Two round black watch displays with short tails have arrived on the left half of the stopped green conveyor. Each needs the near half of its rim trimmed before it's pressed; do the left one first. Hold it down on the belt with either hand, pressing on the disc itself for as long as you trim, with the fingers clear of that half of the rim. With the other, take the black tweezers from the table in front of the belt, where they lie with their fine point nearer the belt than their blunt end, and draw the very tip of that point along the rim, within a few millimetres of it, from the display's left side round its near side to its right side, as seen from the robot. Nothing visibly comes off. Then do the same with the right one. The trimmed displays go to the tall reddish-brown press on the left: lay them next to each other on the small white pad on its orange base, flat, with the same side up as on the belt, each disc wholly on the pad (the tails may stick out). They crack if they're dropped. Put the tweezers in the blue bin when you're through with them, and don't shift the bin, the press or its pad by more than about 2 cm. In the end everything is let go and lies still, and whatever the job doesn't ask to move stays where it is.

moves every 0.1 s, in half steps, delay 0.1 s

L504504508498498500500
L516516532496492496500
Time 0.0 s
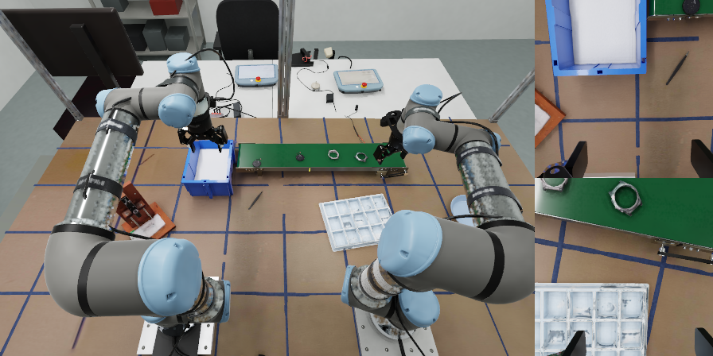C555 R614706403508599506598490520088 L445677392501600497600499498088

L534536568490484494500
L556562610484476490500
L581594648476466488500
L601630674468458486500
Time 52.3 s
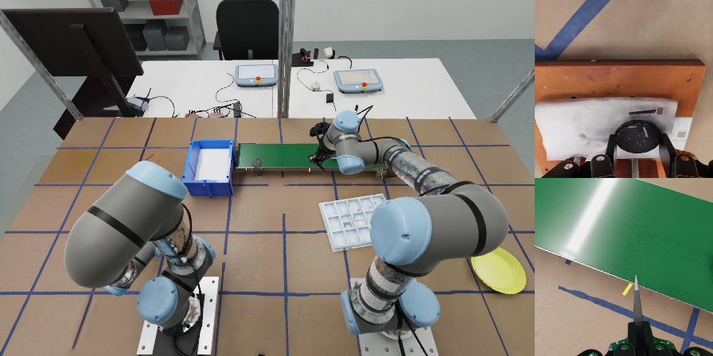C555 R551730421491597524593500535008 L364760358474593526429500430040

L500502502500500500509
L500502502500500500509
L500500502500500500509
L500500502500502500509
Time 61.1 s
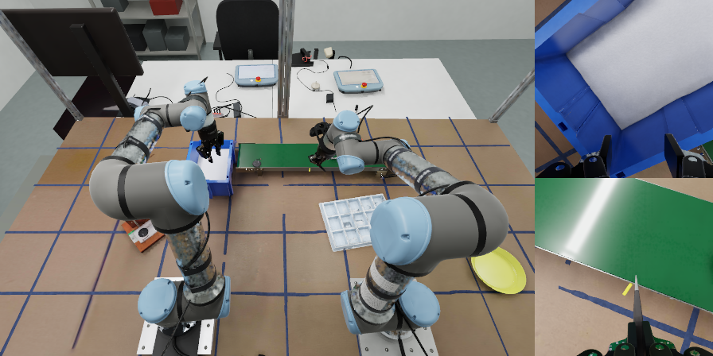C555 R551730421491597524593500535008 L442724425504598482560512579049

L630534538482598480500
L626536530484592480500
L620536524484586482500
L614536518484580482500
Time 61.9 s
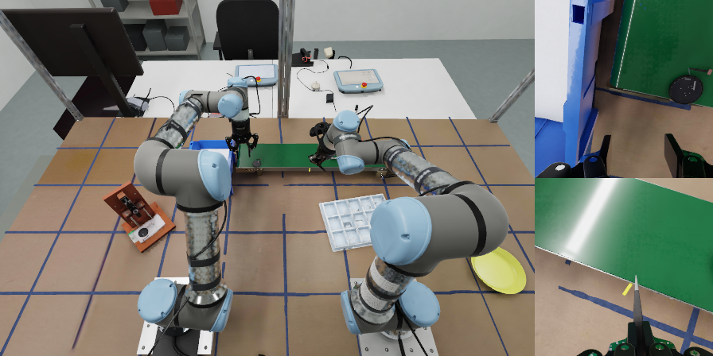C555 R551730421491597524593500535008 L470731431500595467598506516049

L562524500490542490500
L548520498492532492500
L534516498494524494500
L522512498496514496500
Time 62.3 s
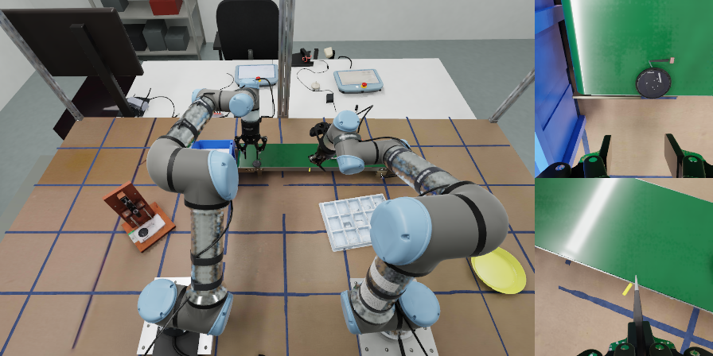C555 R551730421491597524593500535008 L478733432498593464600502498049

L512508500498508496500
L506506500
L504506500
L502506500
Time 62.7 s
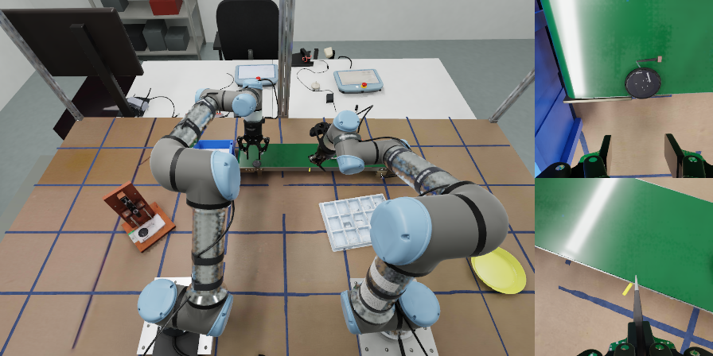C555 R551730421491597524593500535008 L480734431497593463600500494049

L502506500
L500504500
hold
hold
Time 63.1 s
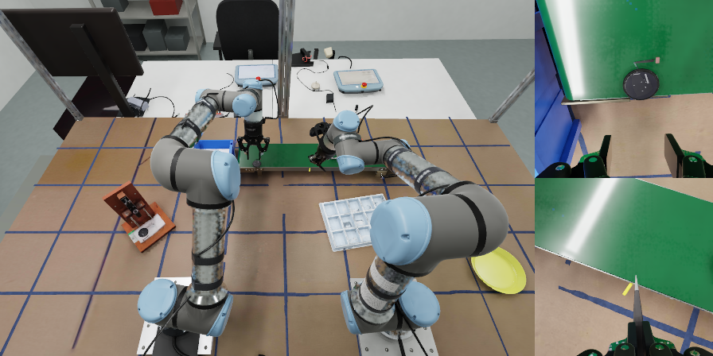C555 R551730421491597524593500535008 L480734431498593463600500493049

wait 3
L502508504500500502507
L504518510500500502507
L506528514500500502507
L510530518500500500507
L510526516
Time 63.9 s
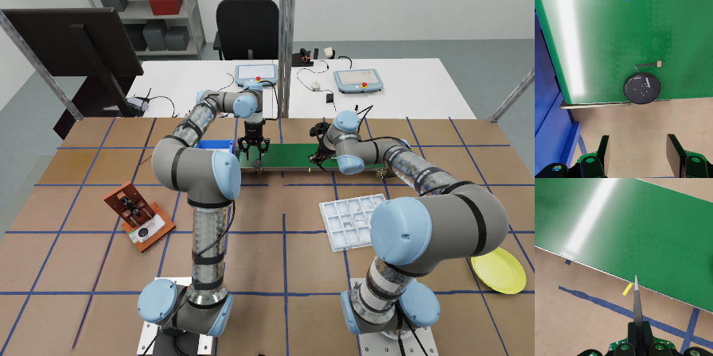C555 R551730421491597524593500535008 L481736432497593462600500493054

L508526514
L508526512
L508524510
L506524510
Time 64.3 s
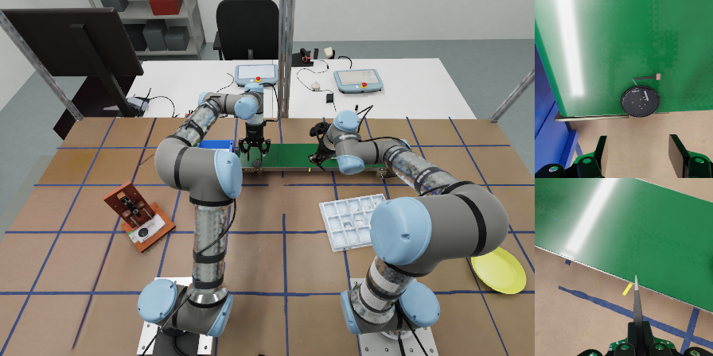C555 R551730421491597524593500535008 L481740434497593462600500493056

L506522508
L506522508
L506520506
L504516506
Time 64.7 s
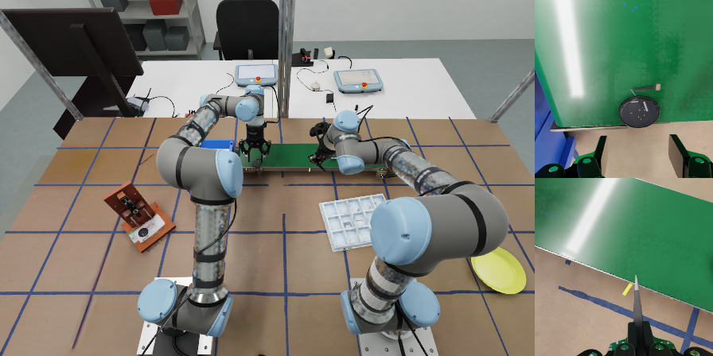C555 R551730421491597524593500535008 L482743434498593462600500493056

L504514504
L504514502
L504514502
L502512500
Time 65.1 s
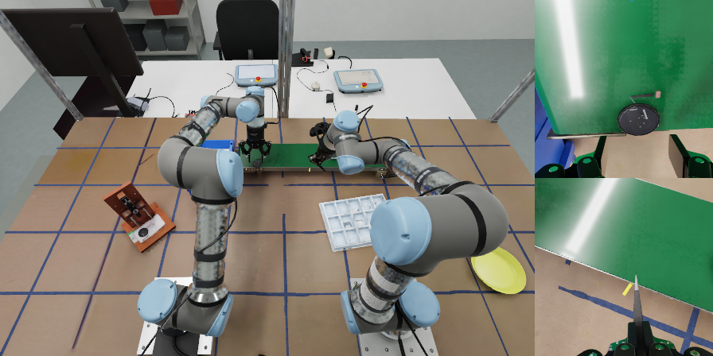C555 R551730421491597524593500535008 L482745435498593462600500493056

L502512500
L502510500
L502510502
L502510502
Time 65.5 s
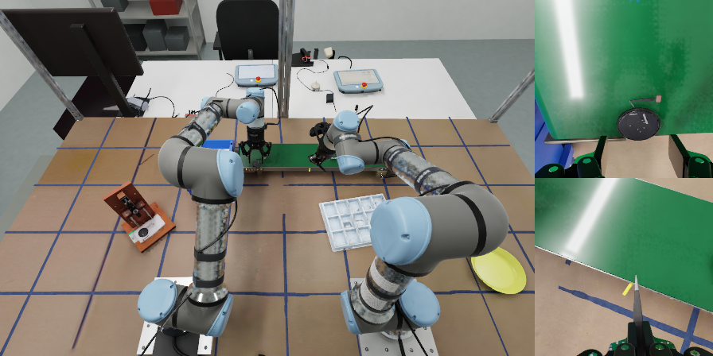C555 R551730421491597524593500535008 L482746435498593462600500493056

L502508502
L502506500
L502506500
L502508500
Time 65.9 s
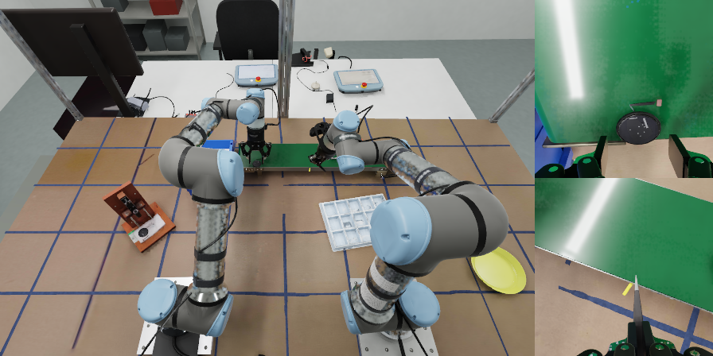C555 R551730421491597524593500535008 L482747435498593462600500493056

L502508500
L502508500
L502506500
L502506500
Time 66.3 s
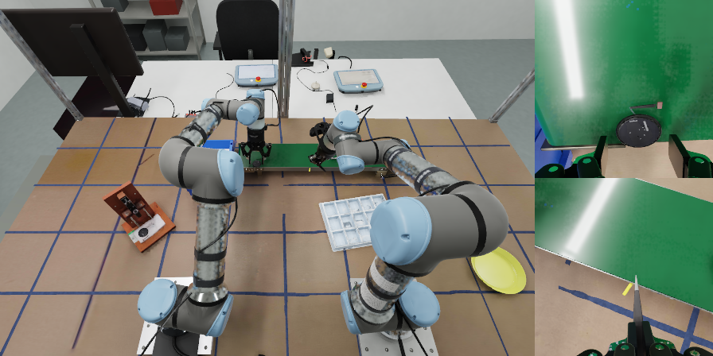C555 R551730421491597524593500535008 L482748435498593462600500493056

L502506500
L502508500
L502506500
L502504500
